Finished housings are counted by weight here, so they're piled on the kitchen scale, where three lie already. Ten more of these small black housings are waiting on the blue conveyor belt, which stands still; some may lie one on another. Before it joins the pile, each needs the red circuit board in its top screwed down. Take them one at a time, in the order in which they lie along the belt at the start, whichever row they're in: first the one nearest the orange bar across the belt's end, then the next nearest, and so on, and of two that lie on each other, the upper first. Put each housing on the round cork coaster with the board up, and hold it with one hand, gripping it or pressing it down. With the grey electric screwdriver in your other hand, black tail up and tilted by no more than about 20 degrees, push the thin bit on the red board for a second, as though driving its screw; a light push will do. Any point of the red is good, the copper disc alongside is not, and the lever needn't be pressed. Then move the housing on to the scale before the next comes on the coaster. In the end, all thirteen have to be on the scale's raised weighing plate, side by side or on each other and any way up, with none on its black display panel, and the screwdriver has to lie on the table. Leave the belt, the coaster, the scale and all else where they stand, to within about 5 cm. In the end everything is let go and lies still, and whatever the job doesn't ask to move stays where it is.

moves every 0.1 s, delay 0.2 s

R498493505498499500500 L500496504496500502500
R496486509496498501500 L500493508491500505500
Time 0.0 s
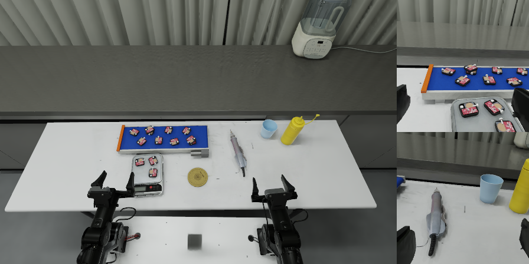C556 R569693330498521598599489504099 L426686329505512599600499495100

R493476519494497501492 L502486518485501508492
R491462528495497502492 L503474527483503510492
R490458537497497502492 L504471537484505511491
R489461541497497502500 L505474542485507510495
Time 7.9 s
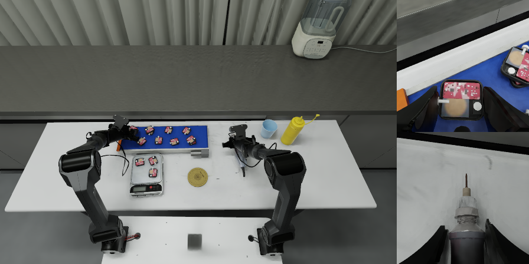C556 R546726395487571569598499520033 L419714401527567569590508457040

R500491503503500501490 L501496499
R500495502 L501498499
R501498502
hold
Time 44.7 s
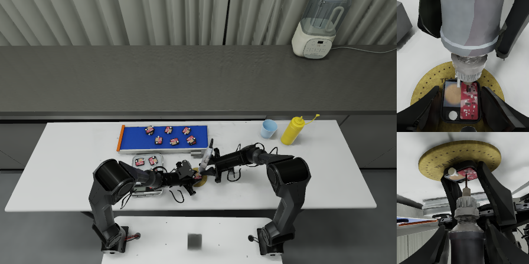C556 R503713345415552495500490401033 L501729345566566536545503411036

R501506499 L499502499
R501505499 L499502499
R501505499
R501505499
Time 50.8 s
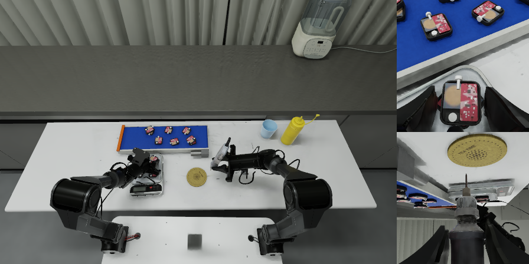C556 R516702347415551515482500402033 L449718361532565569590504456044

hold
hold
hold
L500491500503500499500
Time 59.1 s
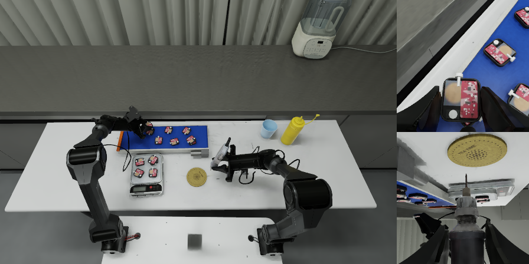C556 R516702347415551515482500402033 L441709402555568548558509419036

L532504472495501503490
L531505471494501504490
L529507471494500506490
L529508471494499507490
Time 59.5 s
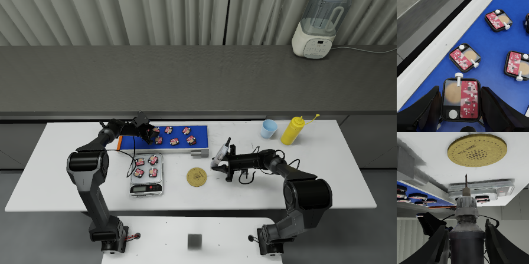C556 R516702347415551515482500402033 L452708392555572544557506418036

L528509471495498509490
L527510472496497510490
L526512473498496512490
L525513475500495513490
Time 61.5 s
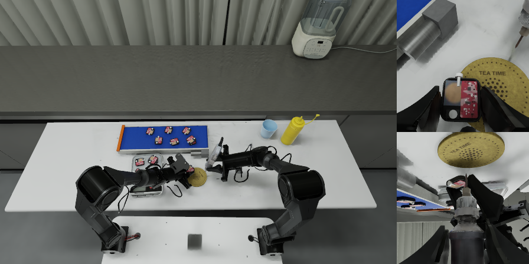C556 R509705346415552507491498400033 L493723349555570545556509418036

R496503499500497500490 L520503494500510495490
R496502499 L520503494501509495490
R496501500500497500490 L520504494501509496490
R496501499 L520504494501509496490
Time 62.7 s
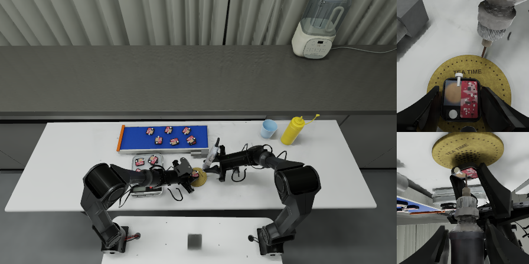C556 R507707346414552503495497400033 L497726346559571538550505413036

L509498498502504496490
L505498499501502497490
L503499500
hold
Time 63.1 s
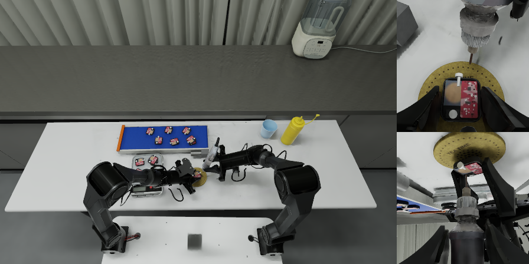C556 R507707346414552503495497400033 L500726345563569536545504411036

hold
hold
hold
R496502497499498499490 L500503501499500501490
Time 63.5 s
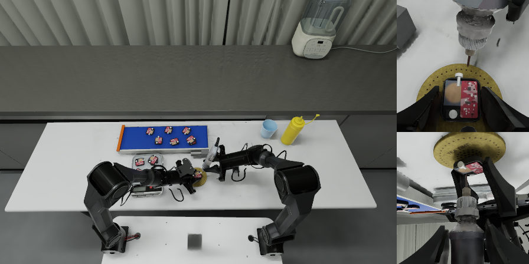C556 R507707346414552503495497400033 L500726345564569536545504411036

R492505494498496499490 L500506500
R491510494496496499490 L499507500
R493513495495497499490 L499507499498499502490
R495512497495498499490 L499506500
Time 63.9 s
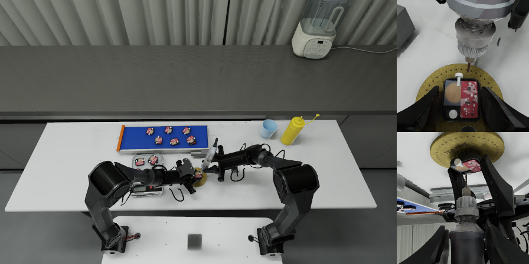C556 R505708345415552499498496400033 L500727345563569535545504411036

R498510499496499499490 L499505500
R499508500497500499490 L498504500
R500507500497500499490 L498503500
R500507500497500499490 L498502500
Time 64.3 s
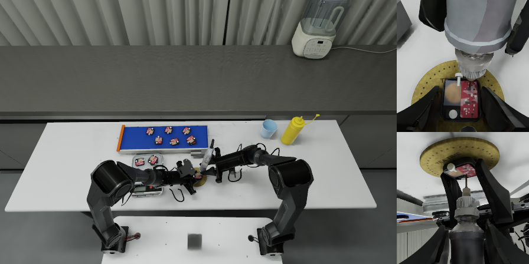C556 R504712345415553496500492400033 L500728345563570534545504411036

R500508500497500499490 L498502500
R500508500 L498502500
R501507500 L499502500
R502507499 L499502499
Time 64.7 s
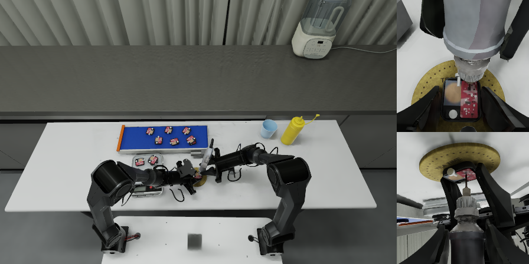C556 R503713345415552494501490401033 L500728345563570535545504411036

R502507499 L499502499
R502507499 L499502499
R502507499 L499502499
R502507499 L499502499
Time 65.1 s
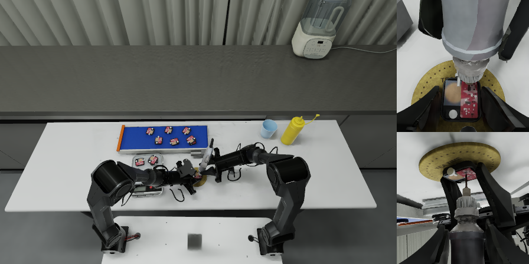C556 R503713345415552494501490401033 L500729345562570535545504411036

R502506499
R502506499 L499502499
R502506499
R502506499
R502505499
R502505499
R502505499
R502505499
R502505499
R502505499
R502505499
R502505499
R502505499
R502505499
R502505499
R501505499
R501505499
R502490497504500500490
R504476495508500501490
R509466497508503501490 L500494500501500499490
R513456499507504502490 L499487500502500498490
R518457505506508503490 L494476500504499497490
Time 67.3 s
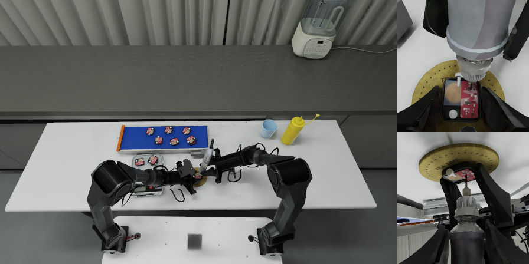C556 R504712344416554497499492400033 L500729345562570535546504411036

R523463508505510504490 L489464501506498495490
R522476507505510504490 L480463503506495495490
R520485507504508504490 L472468505505492495490
R514489506504506504490 L465476505503489496490
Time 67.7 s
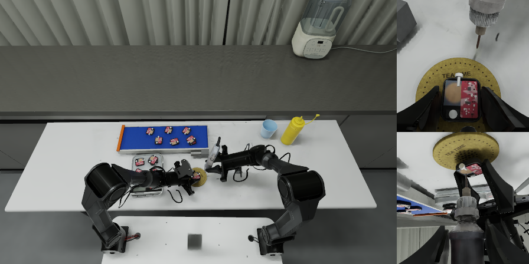C556 R511705346416554507489496401033 L497723343563568538547506412036

R509490507505505504490 L462479505503487497490
R504487506505503504490 L462479506502485497490
R501485505505502503490 L461479507502485497490
R499484505504501503490 L461480507502485498490
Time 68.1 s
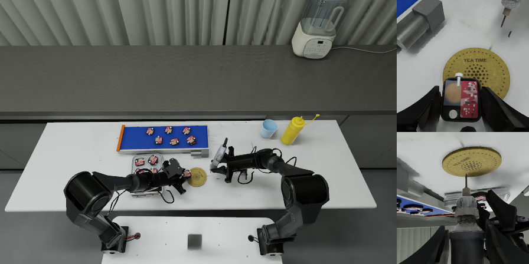C556 R516706346417554512484497401033 L485718343558567546558506419036

R499484504504501504490 L461482506502485498490
R498484504504501504490 L461483504502486498490
R498484504504500504490 L460485504502486498490
R498486503503500503490 L460488504502486498490
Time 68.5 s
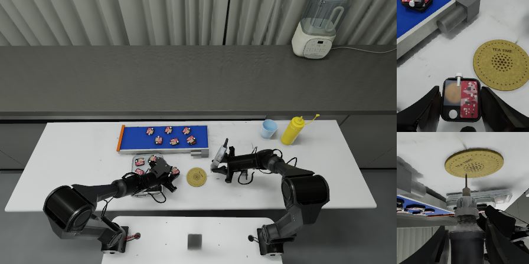C556 R516706346417554513483498402033 L472714344550567555570506429036

R499490502502499502490 L461491503501487499490
R499492502 L473494503501491499490
R499495502 L478501503501491499490
R499498500 L481506503501492499490
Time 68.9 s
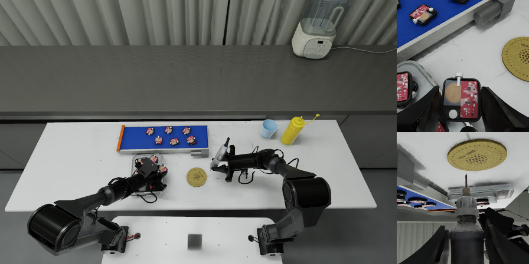C556 R516703347416552515483500401033 L460712345542566562580505440036

L481507504502491499490
L485505505501493499490
L488504506500494499490
L490504505500496499490
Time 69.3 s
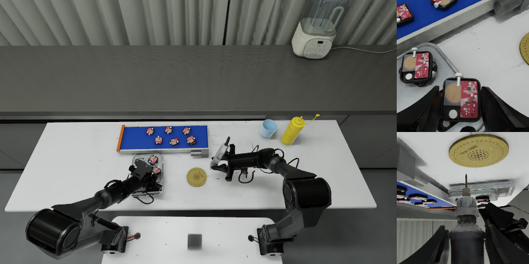C556 R515702347416551515483500401033 L454715344536567565585506447036

L492504504500497499490
L496502504
L499500505
L501498505
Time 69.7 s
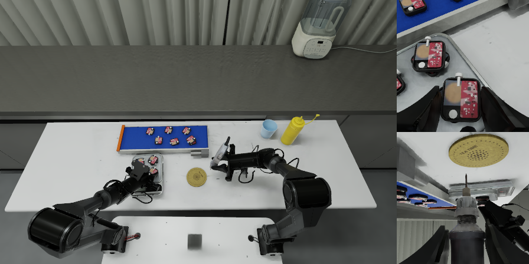C556 R515702347416551515483500402033 L451717344533568565587505451036

L501498505
L501498505
L501498504
L501497504
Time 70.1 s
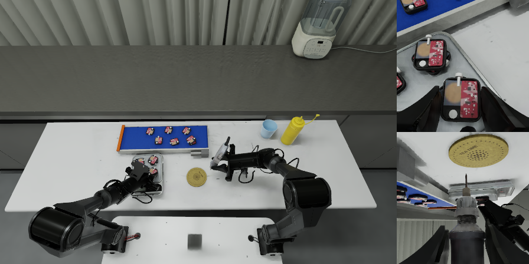C556 R515702347416552515483500401033 L451717344533568565587505450036

L501498503
L500502502499499500490
L500504502498499501490
L500504502
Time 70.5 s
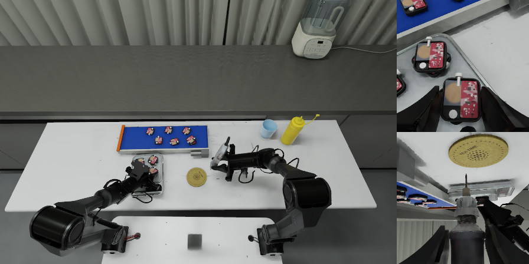C556 R515702347416552515483500401033 L451717345533568566587505451036

L500504502498500501490
L501504500
L501502500499501500514
L501501500499501501508
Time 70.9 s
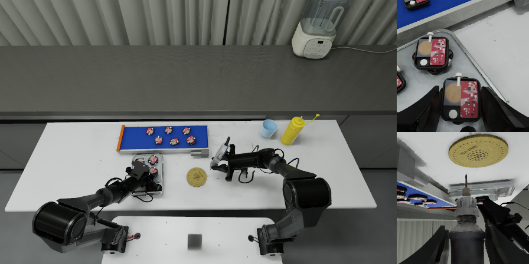C556 R515702347416552515483500401033 L450718345532569565588504452036

hold
hold
hold
hold
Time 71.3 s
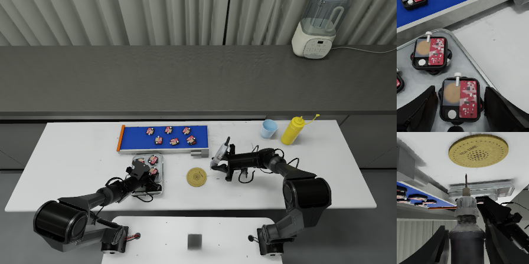C556 R515702347416552515483500401033 L451718346533569564587504451044

hold
hold
hold
hold
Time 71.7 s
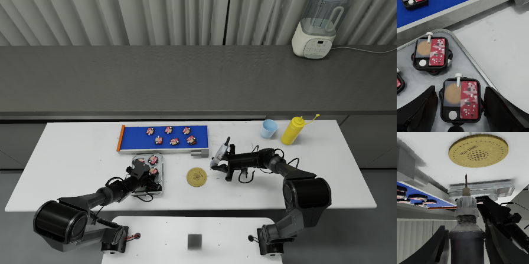C556 R515702347416552515483500401033 L450719346532570564587504452044

hold
L501491500504500499500
L501481500507500497500
L497477512507498498507
L493478523505496498507
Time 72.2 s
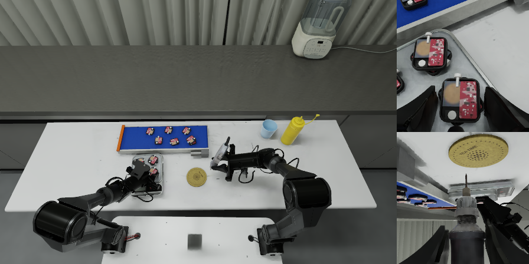C556 R515702347416552515483500401033 L451716346533568566587505451044

L491483533503495499500
L490487538502495499500
L489493540501494499500
L488494540501494499500
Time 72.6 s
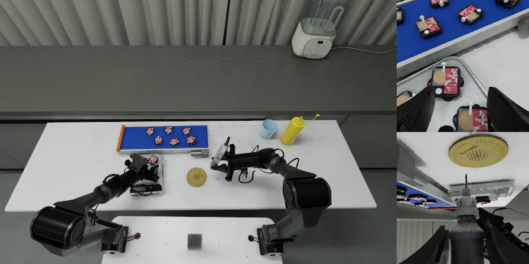C556 R515702347416552515483500401033 L450710355532564570589506455050

L488494541502494499500
L489493541503494499500
L489492542503493499500
L489491542503493499500
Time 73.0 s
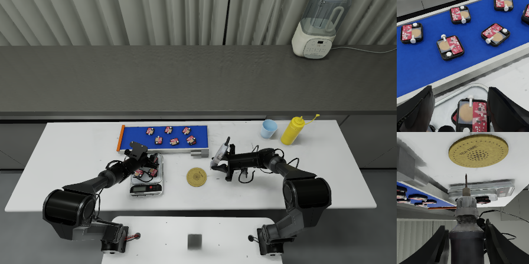C556 R516703347416552515483500401033 L447710368527564572591506460050

L487490542503493499500
L486490541503493499500
L486489541503493498500
L487488539504493499500
